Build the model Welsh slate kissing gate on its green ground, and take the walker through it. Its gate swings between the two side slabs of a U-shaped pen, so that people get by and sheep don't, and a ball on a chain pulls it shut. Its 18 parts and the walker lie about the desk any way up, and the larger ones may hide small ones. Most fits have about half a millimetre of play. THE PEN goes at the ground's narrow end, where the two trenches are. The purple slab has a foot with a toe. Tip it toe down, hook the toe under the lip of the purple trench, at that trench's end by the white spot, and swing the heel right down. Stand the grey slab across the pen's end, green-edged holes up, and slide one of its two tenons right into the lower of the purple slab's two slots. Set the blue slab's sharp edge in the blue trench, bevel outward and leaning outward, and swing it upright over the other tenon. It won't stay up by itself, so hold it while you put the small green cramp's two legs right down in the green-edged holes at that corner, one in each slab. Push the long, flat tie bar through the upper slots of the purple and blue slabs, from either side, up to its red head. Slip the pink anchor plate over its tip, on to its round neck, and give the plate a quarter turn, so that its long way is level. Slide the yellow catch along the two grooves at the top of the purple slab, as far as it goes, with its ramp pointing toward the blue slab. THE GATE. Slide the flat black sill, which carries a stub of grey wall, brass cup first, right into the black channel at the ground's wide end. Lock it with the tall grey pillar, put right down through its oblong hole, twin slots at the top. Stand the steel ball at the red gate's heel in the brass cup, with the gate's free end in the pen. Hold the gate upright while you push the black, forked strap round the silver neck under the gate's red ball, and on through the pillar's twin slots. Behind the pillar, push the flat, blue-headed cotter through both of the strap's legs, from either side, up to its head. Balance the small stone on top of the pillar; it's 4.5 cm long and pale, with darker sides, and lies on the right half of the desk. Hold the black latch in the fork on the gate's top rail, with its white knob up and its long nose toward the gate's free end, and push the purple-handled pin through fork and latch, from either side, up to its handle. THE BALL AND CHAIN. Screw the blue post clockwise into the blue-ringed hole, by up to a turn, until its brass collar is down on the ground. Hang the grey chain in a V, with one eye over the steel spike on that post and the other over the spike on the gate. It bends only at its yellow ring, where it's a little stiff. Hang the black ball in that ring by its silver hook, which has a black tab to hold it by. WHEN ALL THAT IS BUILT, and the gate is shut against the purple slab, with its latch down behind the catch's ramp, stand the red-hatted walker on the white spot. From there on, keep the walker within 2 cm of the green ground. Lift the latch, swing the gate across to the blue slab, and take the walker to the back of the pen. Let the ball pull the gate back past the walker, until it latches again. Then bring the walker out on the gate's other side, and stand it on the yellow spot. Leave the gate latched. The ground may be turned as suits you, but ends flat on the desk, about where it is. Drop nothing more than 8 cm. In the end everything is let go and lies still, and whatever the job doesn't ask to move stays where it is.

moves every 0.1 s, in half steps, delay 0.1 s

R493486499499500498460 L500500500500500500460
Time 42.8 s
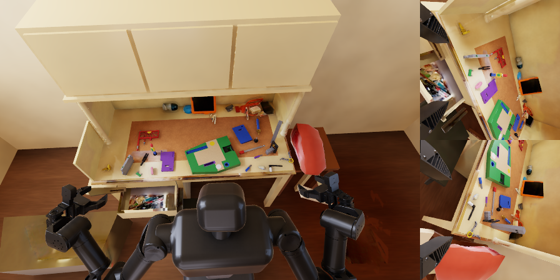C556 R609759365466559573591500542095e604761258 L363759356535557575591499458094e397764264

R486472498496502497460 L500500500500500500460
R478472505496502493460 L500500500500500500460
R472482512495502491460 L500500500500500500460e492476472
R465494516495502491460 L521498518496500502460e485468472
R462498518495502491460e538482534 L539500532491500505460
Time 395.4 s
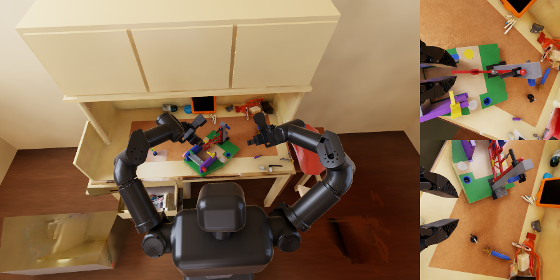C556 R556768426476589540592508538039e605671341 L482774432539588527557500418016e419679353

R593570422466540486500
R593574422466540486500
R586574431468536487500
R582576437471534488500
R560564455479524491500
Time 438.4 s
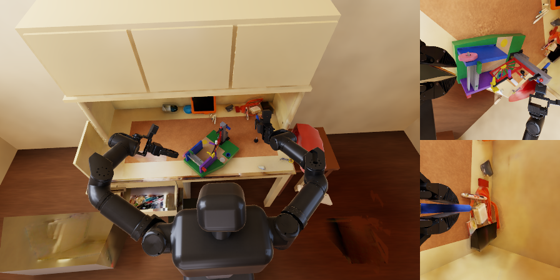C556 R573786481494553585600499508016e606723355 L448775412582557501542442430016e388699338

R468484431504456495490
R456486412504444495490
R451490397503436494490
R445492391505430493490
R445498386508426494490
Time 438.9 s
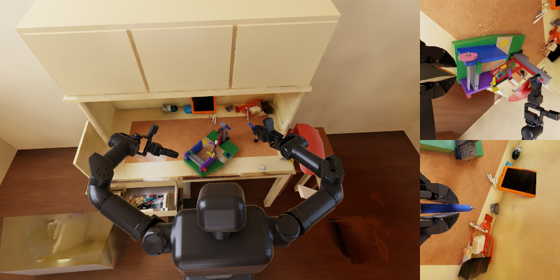C556 R563782463460551576587494549016e619718344 L448775412582557501542442430016e388699338

R448504387506426495490
R451512393505430493490
R454514402506434495490
R459520409506438495490
R461530412505440493490
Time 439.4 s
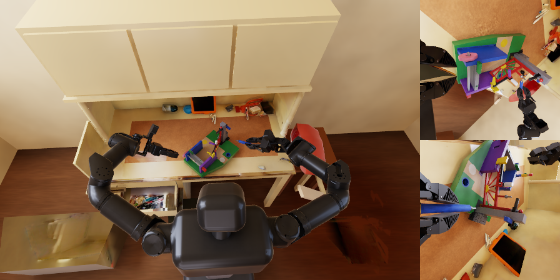C556 R547782433421550535532484594016e623718338 L448775412582557501542442430016e388699338

R458538416503440494490
R459546418503442494490
R472558438503458496490
R482564457501472497490
R495560478500486496490
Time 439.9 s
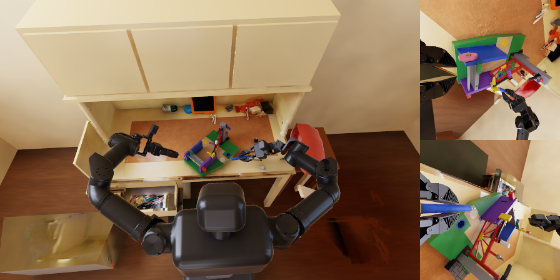C556 R537791414415553498485479597016e617723345 L448775412582557501542442430016e388699338

R498546492
R504538498
R503538496
R501540497
R501540497
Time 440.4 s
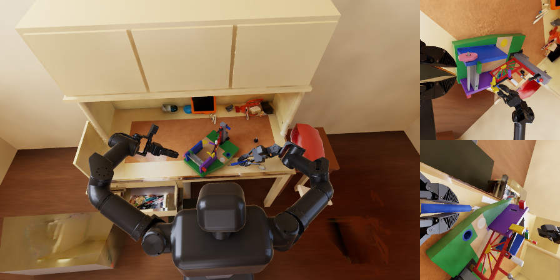C556 R537801412416554494480479596016e613729348 L448775412582557501542442430016e388699338

R501526497
R504512498
hold
hold
hold
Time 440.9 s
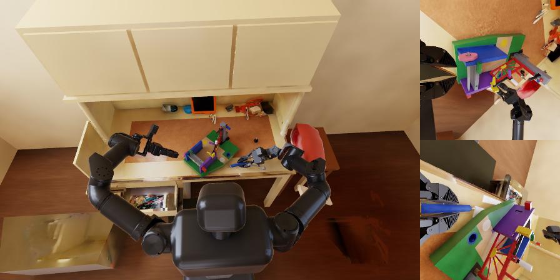C556 R537805412416554494480480596016e611731349 L448775412582557501542442430016e388699338

hold
hold
R499502498498500501520
R499502498498500501520
R502502499500500500518
R502500499500500500508
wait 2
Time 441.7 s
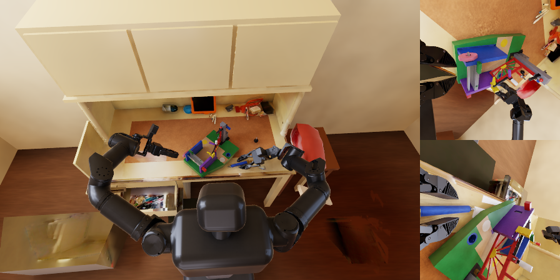C556 R537805412416554494480480596034e611731349 L448775412582557501542442430016e388699338

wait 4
R512486501
R524472499
R530460502
R530458500
R528462501
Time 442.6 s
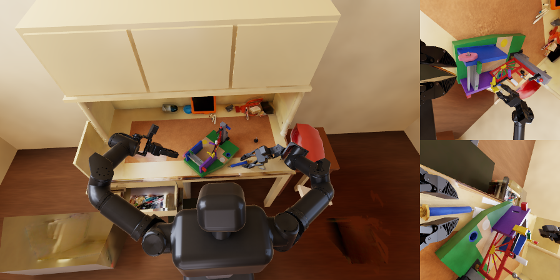C556 R542800411416554494480481596035e614729347 L448775412582557501542442430016e388699338

R526466502
R513480502
R501490502
R497496499
R498496501
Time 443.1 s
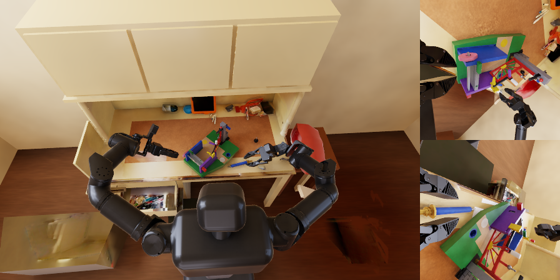C556 R546796411416554494481481596035e617726345 L448775412582557501542442430016e388699338

hold
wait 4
R500490500503502489508
R500480500506506477508
R493472499508506471506
R487478493508504471500
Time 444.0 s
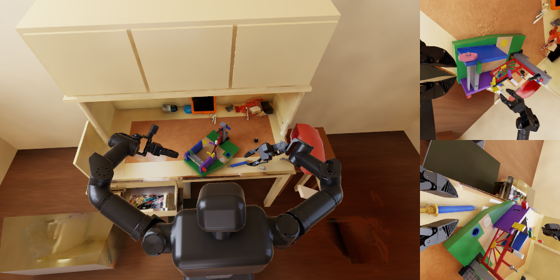C556 R547794412422563498482480596041e620720342 L448775412582557501542442430016e388699338

R485486492507504469500
R486488494506506468500
R483488493507506465500
R483490493508506464500
R479492491507504462500
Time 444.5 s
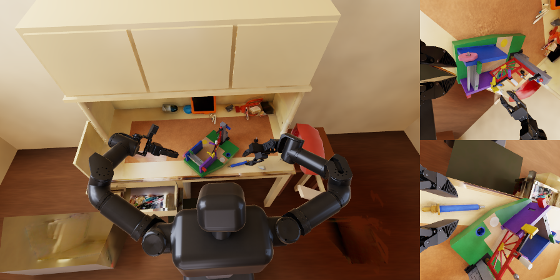C556 R544791411445583507482480596042e622710340 L448775412582557501542442430016e388699338

R479492491506504461500
R480494492508506460500
R480496492510506459500
R479500491507506458500
R480500492508506455500
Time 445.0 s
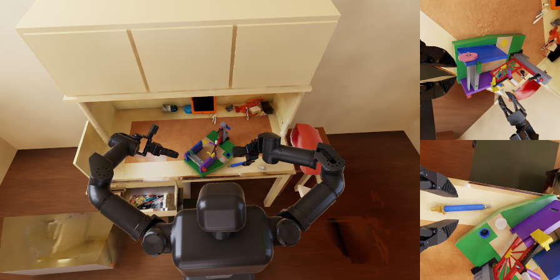C556 R541791410480597516482480596042e611700350 L448775412582557501542442430016e388699338

R479502495509506452500
R477504494510506450500e371490572
R480514497509506457500e373508559
R481526494506506463500
R492520497502506478500
